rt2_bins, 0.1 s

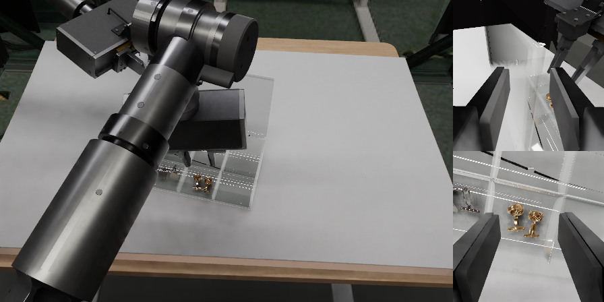R 555 51 70, 21 18 -96, 86 -50 10, 32. L 558 177 142, 41 -88 -25, -89 -44 8, 23. Camera 380 -334 585, 32 56 -76, 88 -48 2

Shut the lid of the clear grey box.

0 126 126 130 128 127 128 126 124 125 128 136 119 126 184
